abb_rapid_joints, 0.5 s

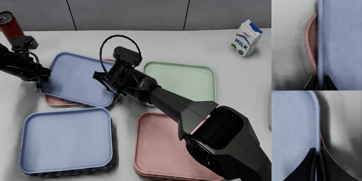R joints 43 139 -113 -18 46 73, 434 51 32, 44 11 -89, -26 -93 -25, 5. L joints 12 125 -84 -28 45 38, 467 284 31, 25 -31 -92, -26 -93 25, 5. Camera 16 -11 724, 50 1 -87, -1 -100 -1
T_ROB_R: MoveAbsJ [43.5,138.9,-112.8,-18.2,45.8,72.7], vmax, fine, tool0;
T_ROB_R: g_MoveTo 4.9;
T_ROB_L: MoveAbsJ [11.7,124.8,-83.6,-28.4,44.6,38.4], vmax, fine, tool0;
T_ROB_L: g_MoveTo 4.9;

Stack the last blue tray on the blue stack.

T_ROB_R: MoveAbsJ [43.8,135.2,-119.2,-16.1,56.1,69.2], vmax, fine, tool0;
T_ROB_R: g_MoveTo 0.0;
T_ROB_L: MoveAbsJ [11.7,119.0,-88.6,-24.1,54.0,31.5], vmax, fine, tool0;
T_ROB_L: g_MoveTo 0.0;
